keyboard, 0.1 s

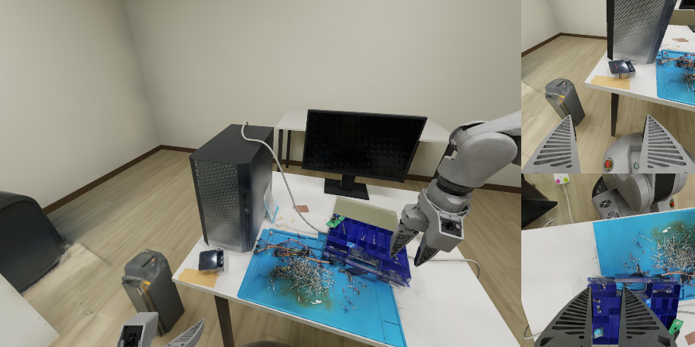R 389 477 382, -1 100 10, -91 -5 42, 50. L -209 574 261, -2 65 76, 100 1 2, 119. Base. Camera 641, 0 50 87, 100 0 0

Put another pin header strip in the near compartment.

R> a4 s4
